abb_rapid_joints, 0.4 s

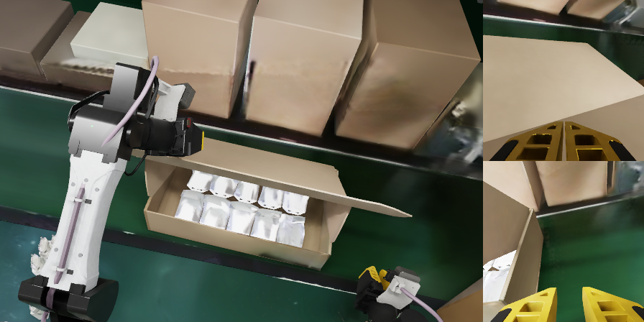R joints -30 67 24 26 -26 0, 342 -318 170, 96 -3 -26, -7 -99 -13, 18. L joints -1 114 145 -81 34 -10, 445 112 373, 53 -56 -64, -22 -81 54, 0. Camera 1 -2 950, 59 3 -81, 18 -98 9
T_ROB_R: MoveAbsJ [-29.7,67.2,23.6,26.5,-26.4,-0.2], vmax, fine, tool0;
T_ROB_R: g_MoveTo 17.6;
T_ROB_L: MoveAbsJ [-0.6,114.2,144.6,-80.5,34.0,-10.5], vmax, fine, tool0;
T_ROB_L: g_MoveTo 0.0;

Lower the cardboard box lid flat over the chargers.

T_ROB_R: MoveAbsJ [-37.7,73.5,32.2,18.1,-44.1,-3.5], vmax, fine, tool0;
T_ROB_R: g_MoveTo 6.0;
T_ROB_L: MoveAbsJ [1.5,122.0,146.4,-84.5,37.3,-4.8], vmax, fine, tool0;
